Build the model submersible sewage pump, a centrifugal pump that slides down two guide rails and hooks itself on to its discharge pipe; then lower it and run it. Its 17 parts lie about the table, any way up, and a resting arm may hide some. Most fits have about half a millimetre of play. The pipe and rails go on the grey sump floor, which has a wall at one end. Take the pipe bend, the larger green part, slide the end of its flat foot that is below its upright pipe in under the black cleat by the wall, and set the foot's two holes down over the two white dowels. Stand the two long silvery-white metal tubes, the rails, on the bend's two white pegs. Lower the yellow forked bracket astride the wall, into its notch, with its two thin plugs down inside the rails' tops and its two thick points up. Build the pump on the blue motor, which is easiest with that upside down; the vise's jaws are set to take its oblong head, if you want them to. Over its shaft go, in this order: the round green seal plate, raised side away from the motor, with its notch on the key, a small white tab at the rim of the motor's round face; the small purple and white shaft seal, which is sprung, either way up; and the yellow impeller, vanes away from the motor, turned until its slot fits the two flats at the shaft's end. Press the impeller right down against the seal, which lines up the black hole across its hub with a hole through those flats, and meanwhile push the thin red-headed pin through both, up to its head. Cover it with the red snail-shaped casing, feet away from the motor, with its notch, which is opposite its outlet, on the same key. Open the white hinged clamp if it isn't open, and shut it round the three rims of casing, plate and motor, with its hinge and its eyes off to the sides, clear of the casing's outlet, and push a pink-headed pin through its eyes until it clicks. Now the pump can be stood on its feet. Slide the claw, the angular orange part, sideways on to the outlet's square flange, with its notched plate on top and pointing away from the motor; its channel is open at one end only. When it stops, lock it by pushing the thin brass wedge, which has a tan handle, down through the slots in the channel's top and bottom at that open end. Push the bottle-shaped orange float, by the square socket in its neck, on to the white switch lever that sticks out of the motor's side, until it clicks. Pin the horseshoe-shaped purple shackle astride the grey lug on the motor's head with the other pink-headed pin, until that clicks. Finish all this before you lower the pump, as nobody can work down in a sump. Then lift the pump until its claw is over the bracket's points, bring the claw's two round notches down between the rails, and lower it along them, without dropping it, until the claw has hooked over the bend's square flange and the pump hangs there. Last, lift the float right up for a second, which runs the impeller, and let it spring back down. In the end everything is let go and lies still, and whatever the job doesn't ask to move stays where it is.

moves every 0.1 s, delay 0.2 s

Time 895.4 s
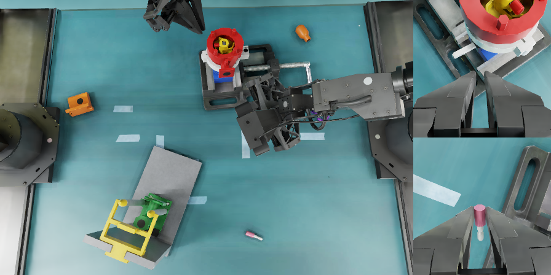C577 R519652295453587511460467586009 L495637341555576465450496414007

R499479523496506523492
R499481522496507522492
R500486515496504515492
R501486516494502515492
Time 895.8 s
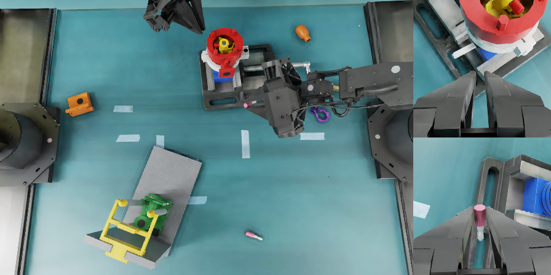C577 R519645302431571513476461589009 L495637341555576465450496414007

R501483518494501518492
R501479522493501521491
R501479523491502522491
R501479522488502521492
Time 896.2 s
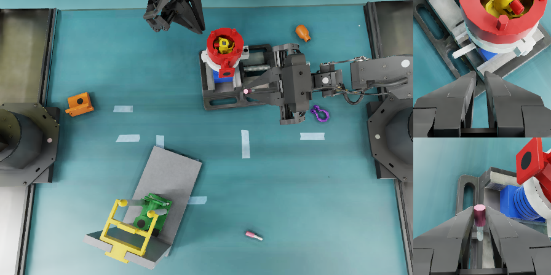C577 R518641307420558511486463592009 L495637341555576465450496414007

R501481522487501520492
R501483522486499519492
R502484521485498518491
R501483522485496518491
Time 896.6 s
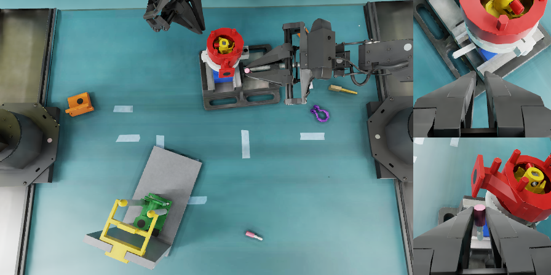C577 R518632315407536507496472596009 L495637341555576465450496414007

R500482522485495518491
R499482523485494518491
R500483524485493517491
R500493518490495511491
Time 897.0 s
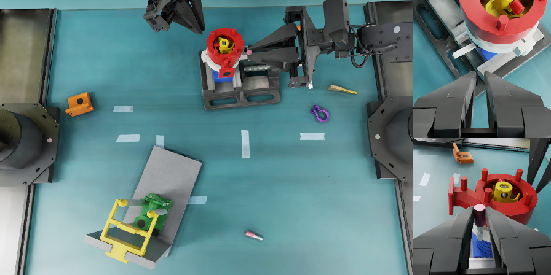C577 R519626323401514497496492600009 L495637341555576465450496414007

R500502511496497505491
R499507506
R500507505
R500506506
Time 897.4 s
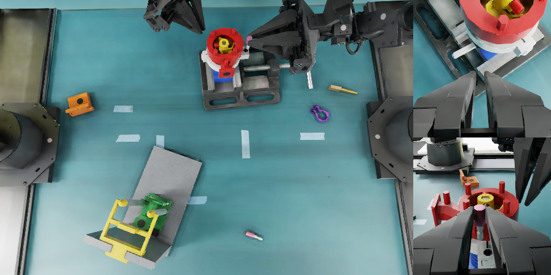C577 R519624328400502491491501600009 L495637341555576465450496414007

R501505506
R501504505
R501504504
R500502504
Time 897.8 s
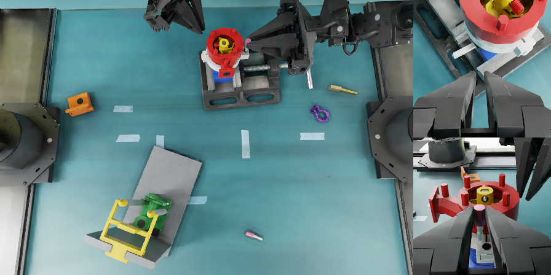C577 R518627328401502490490501599009 L495637341555576465450496414007

R500501504
R500499505
R501499504
R501499504
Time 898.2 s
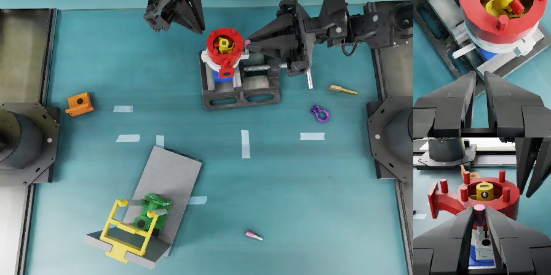C577 R518628329401502490490501599009 L495637341555576465450496414007

R501499504
R501499504
R500500502
hold
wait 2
